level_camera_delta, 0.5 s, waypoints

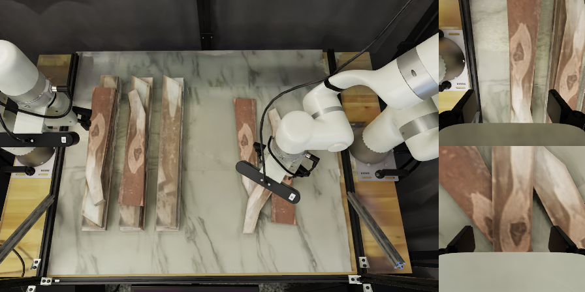R 165 900 261, 1 100 -1, -85 1 53, 88. L -397 753 334, -2 100 0, 100 2 1, 88. Camera 954, -1 94 34, 100 1 0

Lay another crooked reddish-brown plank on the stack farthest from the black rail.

R501501500500500500501 L485402506500500498501
